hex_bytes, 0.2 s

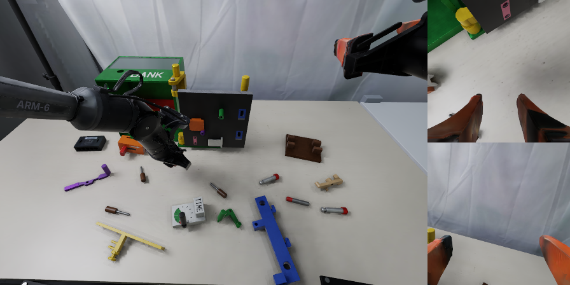R 252 93 330, -7 12 99, 97 -21 10, 99. L -123 409 360, 5 92 39, 83 17 -53, 35. Camera 481, 0 70 72, 100 0 0

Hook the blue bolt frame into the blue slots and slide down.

88E78A70C8917918A600284C9387DE7967E78D3A5D
